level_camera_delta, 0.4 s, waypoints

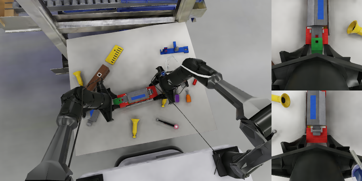R 87 729 202, -51 84 -16, -29 1 96, 50. L -81 709 151, 44 89 14, 29 0 -96, 32. Camera 750, 1 96 27, 100 -1 0

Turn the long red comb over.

R500500499499499500458 L497499499500500500499
